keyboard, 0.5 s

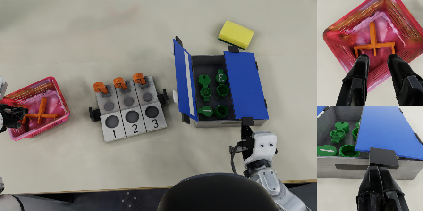R 226 633 223, -9 26 96, 100 0 9, 0. L -341 555 240, 4 83 56, 99 3 -12, 20. Camera 682, 0 91 41, 100 0 0

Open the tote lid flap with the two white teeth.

R> d42 r49 w4
